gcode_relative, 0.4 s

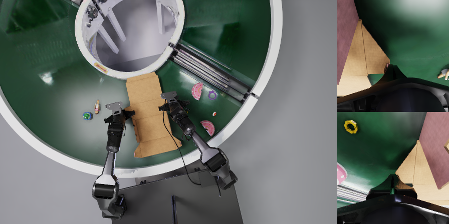R 479 -142 50, 38 0 -92, 4 100 2, 0. L 489 136 54, 48 3 -88, -1 100 3, 0. Camera 380 -85 1189, 4 -2 -100, -26 -97 1

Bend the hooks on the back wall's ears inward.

T1 G91 G1 X0.2 Y-0.5 Z0.1 A0.0 B0.0 C0.1 S0.0
T2 G91 G1 X-0.1 Y-0.1 Z0.3
